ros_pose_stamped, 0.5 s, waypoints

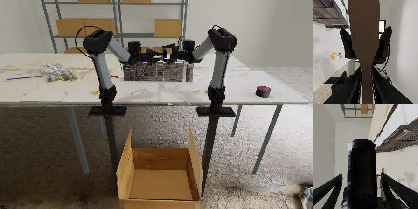R 354 -18 248, 50 87 -2, -2 -1 -100, 84. L 277 -1 248, 32 -95 -1, 3 0 100, 24. Camera -908 30 560, 87 0 -49, 0 -100 0
right_pose: {position: {x: 0.3539, y: -0.0176, z: 0.2482}, orientation: {x: -0.688, y: 0.186, z: -0.176, w: 0.679}}
right_gripper: {position: 0.0845}
left_pose: {position: {x: 0.2773, y: -0.0005, z: 0.2479}, orientation: {x: 0.700, y: 0.125, z: 0.103, w: 0.695}}
left_gripper: {position: 0.0245}

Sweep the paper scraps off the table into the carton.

right_pose: {position: {x: 0.3339, y: -0.0576, z: 0.2482}, orientation: {x: -0.688, y: 0.185, z: -0.174, w: 0.680}}
right_gripper: {position: 0.0852}
left_pose: {position: {x: 0.2773, y: 0.0495, z: 0.2479}, orientation: {x: 0.700, y: 0.124, z: 0.109, w: 0.695}}
left_gripper: {position: 0.0000}
